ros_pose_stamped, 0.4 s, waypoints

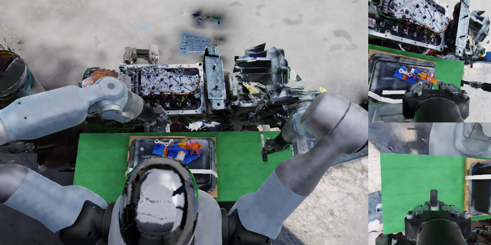R 319 -365 618, -8 22 -97, -5 97 22, 20. L 343 30 814, 11 -48 -87, 21 -84 50, 21. Camera -28 -38 1726, 38 1 -92, 6 -100 1
right_pose: {position: {x: 0.3190, y: -0.3647, z: 0.6175}, orientation: {x: 0.032, y: -0.993, z: -0.110, w: 0.039}}
right_gripper: {position: 0.0199}
left_pose: {position: {x: 0.3429, y: 0.0300, z: 0.8144}, orientation: {x: 0.959, y: 0.117, z: 0.028, w: 0.255}}
left_gripper: {position: 0.0208}

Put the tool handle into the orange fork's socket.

right_pose: {position: {x: 0.3298, y: -0.2353, z: 0.7192}, orientation: {x: 0.068, y: -0.954, z: -0.286, w: 0.059}}
right_gripper: {position: 0.0000}
left_pose: {position: {x: 0.3436, y: 0.0216, z: 0.7996}, orientation: {x: 0.960, y: 0.116, z: 0.029, w: 0.255}}
left_gripper: {position: 0.0210}
